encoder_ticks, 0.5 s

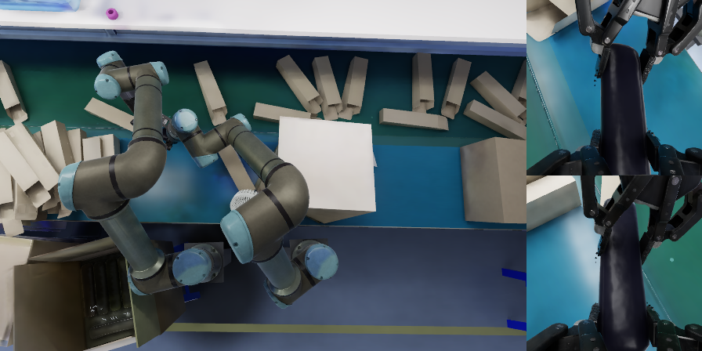R joints 123 -60 95 -148 -77 153, 507 335 115, 20 40 -89, 89 -46 -1, 47. L joints 100 -53 71 -76 -100 -51, 546 409 106, -50 -26 -83, -81 48 34, 48. Camera 61 3 1194, 25 -3 -97, -4 -100 3
3442,1360,3126,365,1176,3792,47,3188,1451,2856,1181,910,1470,48

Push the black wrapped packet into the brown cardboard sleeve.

3442,1360,3126,366,1177,3792,32,3195,1464,2800,1221,910,1474,87
